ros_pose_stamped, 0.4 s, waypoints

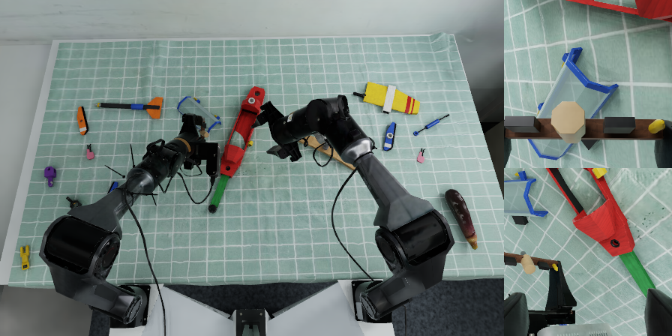R 364 -38 195, 21 49 -85, -72 -50 -47, 65. L 422 136 93, 64 -20 -74, -74 11 -66, 81. Camera 6 0 928, 36 -1 -93, -2 -100 0
right_pose: {position: {x: 0.3637, y: -0.0383, z: 0.1947}, orientation: {x: -0.867, y: 0.414, z: 0.014, w: 0.277}}
right_gripper: {position: 0.0647}
left_pose: {position: {x: 0.4224, y: 0.1360, z: 0.0930}, orientation: {x: -0.597, y: 0.718, z: -0.301, w: 0.195}}
left_gripper: {position: 0.0811}

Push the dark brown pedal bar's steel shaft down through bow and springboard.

right_pose: {position: {x: 0.3542, y: -0.0359, z: 0.1790}, orientation: {x: -0.786, y: 0.483, z: 0.117, w: 0.367}}
left_pose: {position: {x: 0.4069, y: 0.0944, z: 0.1083}, orientation: {x: -0.687, y: 0.608, z: -0.381, w: 0.113}}
left_gripper: {position: 0.0690}
